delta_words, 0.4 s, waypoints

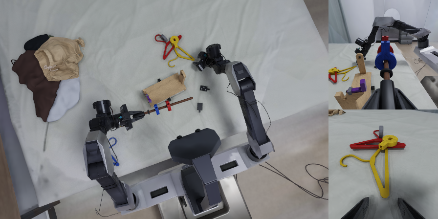R 194 1260 487, -49 77 40, 63 0 77, 43. L -113 1042 132, 84 47 27, 31 -1 -95, 20. Camera 1302, 0 99 15, 100 0 0

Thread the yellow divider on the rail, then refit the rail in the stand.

R left 1 away 1 tipaway 0 open 1 L right 0 close 20
